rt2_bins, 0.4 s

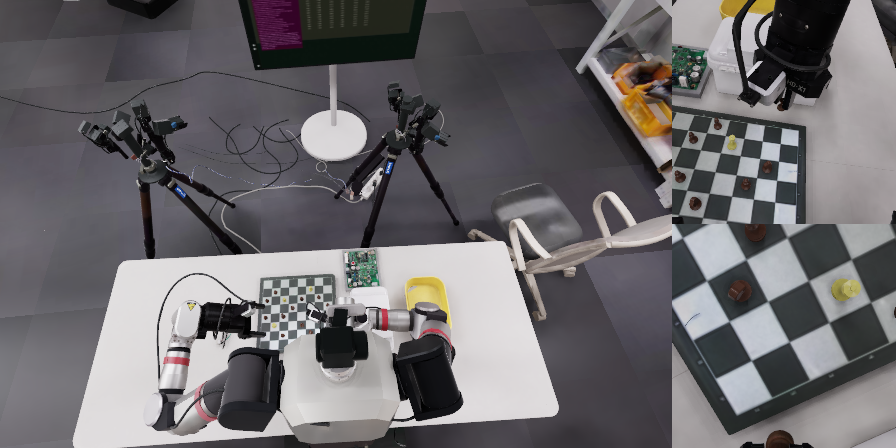R 211 9 114, 8 17 -98, 88 -47 0, 9. L 215 249 293, 1 -85 -53, -98 -10 15, 86. Camera -90 7 1497, 48 -2 -88, -6 -100 -1

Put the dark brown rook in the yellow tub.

0 130 65 194 123 129 121 255 128 128 128 128 128 128 0
